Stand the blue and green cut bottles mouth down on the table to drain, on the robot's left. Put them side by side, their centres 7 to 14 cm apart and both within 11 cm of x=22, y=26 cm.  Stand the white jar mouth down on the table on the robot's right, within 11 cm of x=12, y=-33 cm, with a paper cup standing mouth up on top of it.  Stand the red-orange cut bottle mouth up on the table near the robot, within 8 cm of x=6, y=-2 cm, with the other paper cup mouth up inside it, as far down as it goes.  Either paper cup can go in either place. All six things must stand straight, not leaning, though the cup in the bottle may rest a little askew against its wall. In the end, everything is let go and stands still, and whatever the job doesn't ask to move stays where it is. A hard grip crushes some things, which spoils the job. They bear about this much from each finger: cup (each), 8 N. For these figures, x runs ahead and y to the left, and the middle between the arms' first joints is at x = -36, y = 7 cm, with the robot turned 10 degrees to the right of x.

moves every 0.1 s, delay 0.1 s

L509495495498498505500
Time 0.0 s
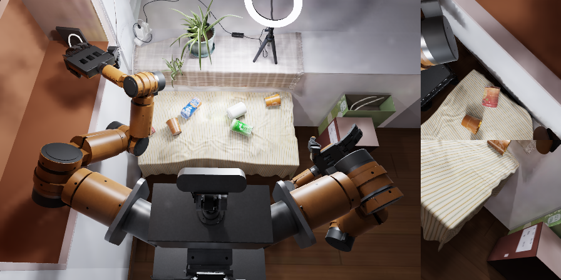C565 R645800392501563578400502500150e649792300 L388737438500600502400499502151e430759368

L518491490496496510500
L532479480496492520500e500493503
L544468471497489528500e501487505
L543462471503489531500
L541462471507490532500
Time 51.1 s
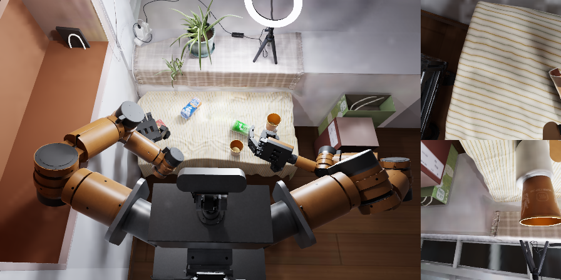C565 R576810398521550584566556450097e691761344 L433838417519598510414511549116e413752380

L500512499500499500492
L498506502500500500484
L497501503500500500484e490504502
L498500502500500500485e491504501
L499501500500500499486
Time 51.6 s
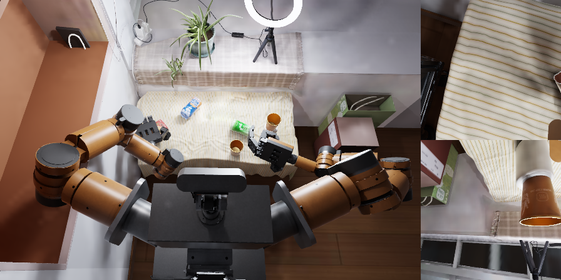C565 R576810398521550584566556450097e691761344 L432842418519598510414511549080e411756379

hold
hold
hold
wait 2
L500494500
L500489500
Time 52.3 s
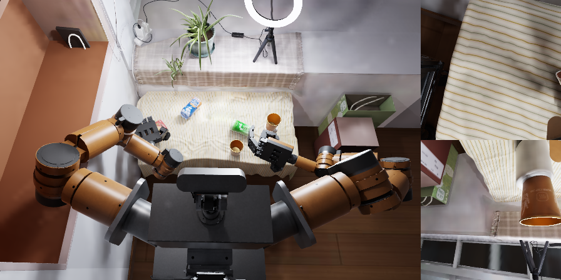C565 R576810398521550584566556450097e691761344 L433841418519598510414512549078e411756379

L500479500
L500471500
L501475502
L501480501
L500489500e494497504
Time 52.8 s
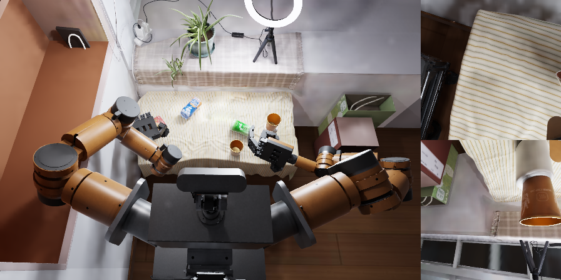C565 R576810398521550584566556450097e691761344 L433830418519598510414512549078e410749383

L500498501e494503501
hold
hold
hold
L504496499500503504500
L509492499501506508500
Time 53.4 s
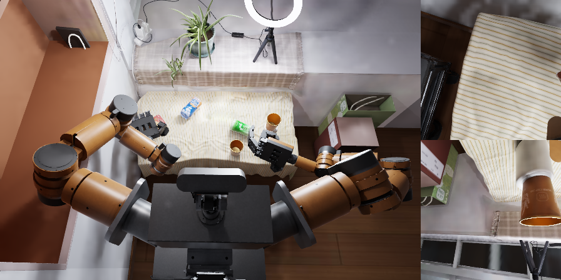C565 R576810398521550584566556450097e691761344 L433828418518598510414510550078e410748384

L520484497504512516500
L528478495506518523500
L532480496506521524500e526495488
L532482496506521525500e520497489
L532486495506520524500
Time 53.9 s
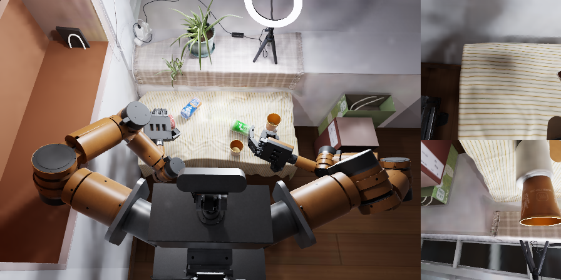C565 R576810398521550584566556450097e691761344 L445819416482597519436474573078e422744379

L533489496506521524500
L533492497506521525500
L532496497505521525500
L531501496505520525500
L532503497506520525500e496504502
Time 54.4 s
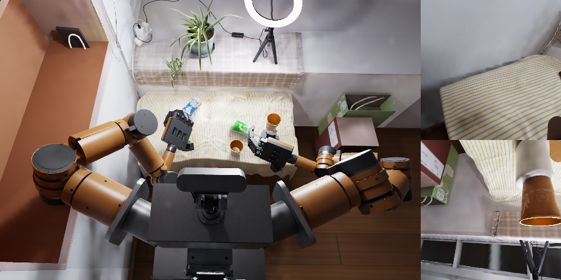C565 R576810398521550584566556450097e691761344 L465814414447571546497444583078e428743376

L532508497505520525500
L533510498505520525500
L534513498505521525500
L534516498505520525500
L533519498505519524500e496502502
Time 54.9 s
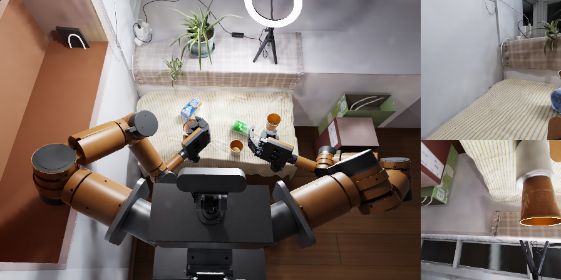C565 R576810398521550584566556450097e691761344 L482820412443539573552449568078e428743376

L531522498505518522500e496503502
L519521499503511514500
L509520500501505506500
L503517500500502502500e489520498
L500514499e485521499
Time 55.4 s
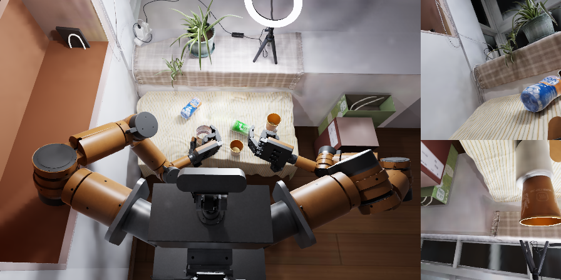C565 R576810398521550584566556450097e691761344 L494831412454519587579463550078e427746375

L498510500
L499505500
L500502500500500500523e489510501
L499501499500500500523e485511503
L495502499500499500521
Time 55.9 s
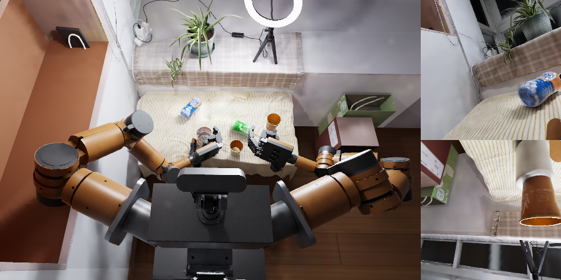C565 R576810398521550584566556450097e691761344 L494834412454519587579463550098e421753375

L496501498500500500515
L498500498
Le495503501
Le495503500
hold
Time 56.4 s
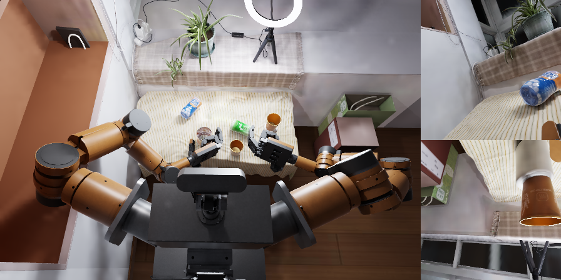C565 R576810398521550584566556450097e691761344 L492834411454519587579463550116e418754376

hold
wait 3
L500489500
L500477500
R497502499497502501500 L501463501
R493503499493503503500 L501453501
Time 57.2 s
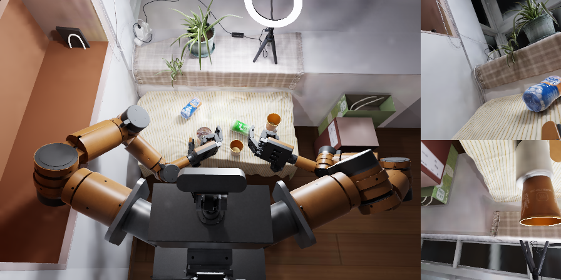C565 R576811398522552582565555448097e689763343 L492825410454519587579464550116e418748379

R482506497484507509500 L494458500500498500500
R473509496477511513500 L487466499500496500500e494480509
R470510495474512514510 L465477492500488500500e494496504
R469510495473512514510 L443487487499480500500
R468510494473512515500 L437491483499479500500
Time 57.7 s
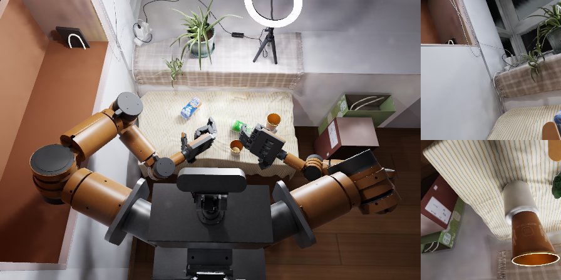C565 R562816397520585548541538417108e677777335 L476808408438519576568464564116e417739384

R468510494473513515500e458534469 L434490482499479499500
R469510494474512514500e457529472 L436491482498479499500e506502496
R469509493474512514500 L438491484499479500500e509499496
R479505495483508509500 L460492490500487501500
R488501497492503505500 L479497494499493500500
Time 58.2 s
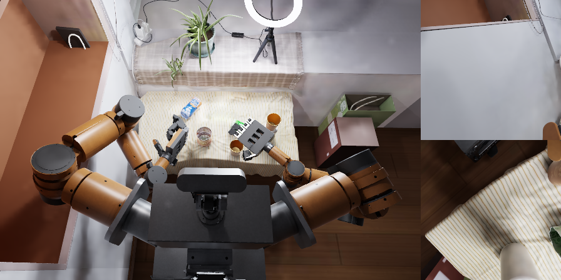C565 R547821394502600502516502401107e659790325 L443803400415520548539465585116e418742382

R496501499497501502500 L490498497500496500500
Le504497499
hold
hold
hold
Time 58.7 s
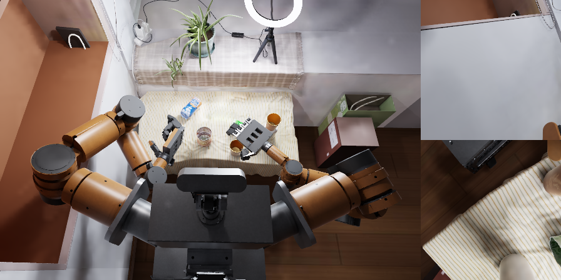C565 R546821394500600500515500401107e657791324 L441803399413520545536465586116e418742382

hold
R500510501
R500519501
R501521501500501500500
R501522501
R501517501501500500495
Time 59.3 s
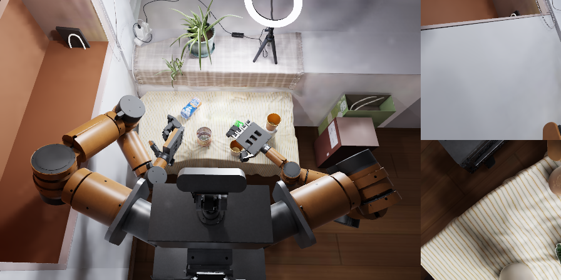C565 R546829394499600499514499401108e657791323 L441803399413520545536465586116e418742382

R501512501501500499495
R500506502500500499492
R498501504500500500495
R499500503500500500492
R500500501500500500492
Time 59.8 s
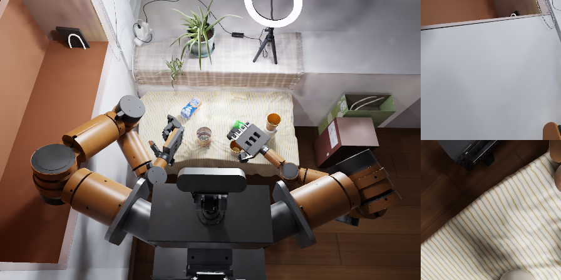C565 R546833395500600500514500401092e657791325 L441803399413520545536465586116e418742382

R500500500500500500492
R500500500500500500492
R500500500500500500492
R500500500500500500492
R500500500500500500494
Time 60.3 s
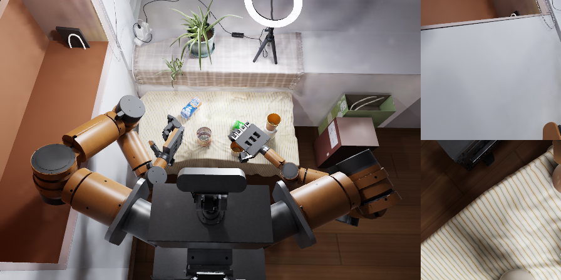C565 R546833395500600500514500401072e657791325 L441803399413520545536465586116e418742382

R500500500500500500495
hold
hold
hold
hold
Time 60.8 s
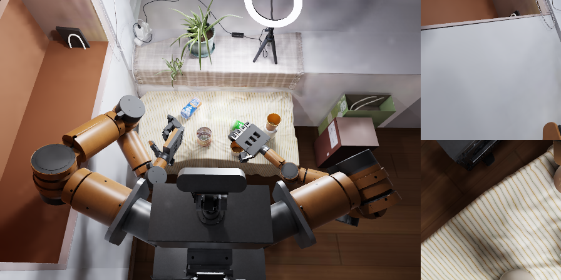C565 R546833395500600500514500401067e656791325 L441803399413520545536465586116e418742382

R500494500
R500489500
R499479499
R499471499
R498475499
R498480499
